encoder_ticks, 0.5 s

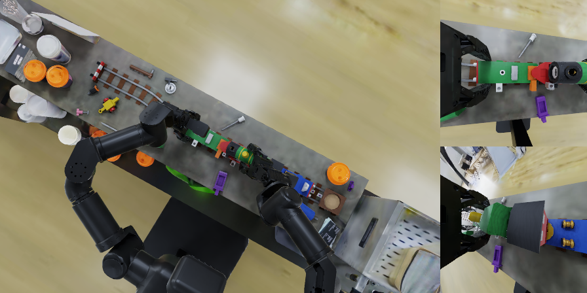R joints -121 -24 117 -98 109 -30 -29, 496 59 117, 15 49 -86, -96 -13 -24, 52. L joints 65 118 60 -101 36 33 -62, 478 287 38, 2 -26 -96, -100 -7 0, 64. Camera 389 102 1438, 6 4 -100, 52 -85 0
673,1771,3382,928,3288,1712,1718,52,2788,3395,2729,899,2452,2425,1344,64

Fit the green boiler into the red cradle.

666,1820,3386,951,3296,1690,1700,11,2788,3395,2729,899,2452,2425,1344,23
